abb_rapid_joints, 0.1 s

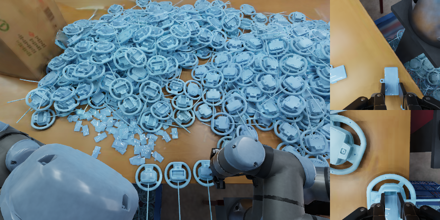R joints -15 -46 -157 -66 90 165, 171 -181 46, 0 0 -100, -100 0 0, 23. L joints -27 -68 -153 -69 92 -175, 175 371 15, -18 -29 -94, -84 54 0, 26. Camera 78 -1 750, 45 0 -89, 0 -100 0
T_ROB_R: MoveAbsJ [-15.1,-46.2,-157.3,-66.5,90.2,164.6], vmax, fine, tool0;
T_ROB_R: g_MoveTo 23.4;
T_ROB_L: MoveAbsJ [-27.4,-67.8,-152.9,-69.2,91.6,-175.4], vmax, fine, tool0;
T_ROB_L: g_MoveTo 26.3;

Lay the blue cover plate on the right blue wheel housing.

T_ROB_R: MoveAbsJ [-15.4,-46.2,-157.7,-66.1,90.2,164.4], vmax, fine, tool0;
T_ROB_R: g_MoveTo 0.0;
T_ROB_L: MoveAbsJ [-27.4,-67.8,-152.9,-69.2,91.6,-175.5], vmax, fine, tool0;
